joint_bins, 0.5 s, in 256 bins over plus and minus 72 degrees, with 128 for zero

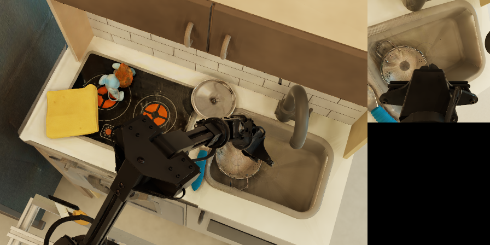R joints -24 32 21 -44 23 34, 315 -196 100, 13 -39 -91, -34 -88 33, 0. Camera 27 -156 989, 31 13 -94, 37 -93 0

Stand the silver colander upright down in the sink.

132 132 127 110 130 186 0
